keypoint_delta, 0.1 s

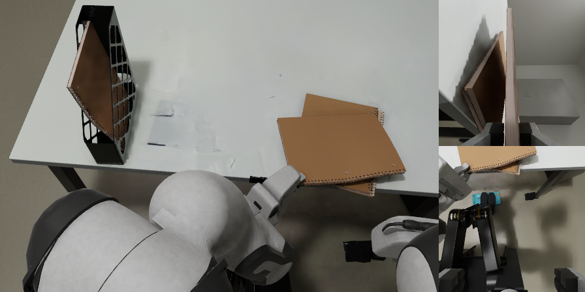R 306 568 156, 0 100 3, 99 0 -14, 77. L 185 829 410, 77 6 64, 5 -100 3, 12. Camera 887, 0 85 52, 100 0 0

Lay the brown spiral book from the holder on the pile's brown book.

L502521508497505501499481503
